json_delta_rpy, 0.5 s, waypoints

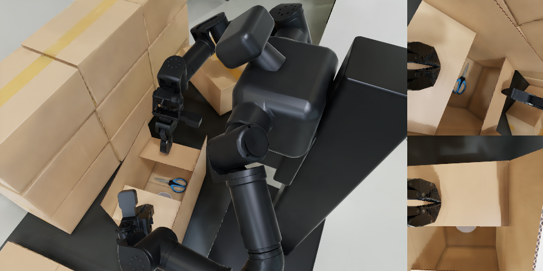R 308 109 230, -4 30 -95, -12 95 30, 0. L 262 333 226, 30 -61 -73, -86 -51 8, 0. Camera -87 583 1229, 25 -50 -83, -90 -43 -1

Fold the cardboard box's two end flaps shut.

{"right": {"position": {"x": -5.9, "y": 21.6, "z": -18.0}, "rotation": {"roll": -1.4, "pitch": 0.1, "yaw": -0.3}}, "left": {"position": {"x": 4.1, "y": -20.2, "z": -20.0}, "rotation": {"roll": -0.1, "pitch": -0.6, "yaw": 1.5}}}
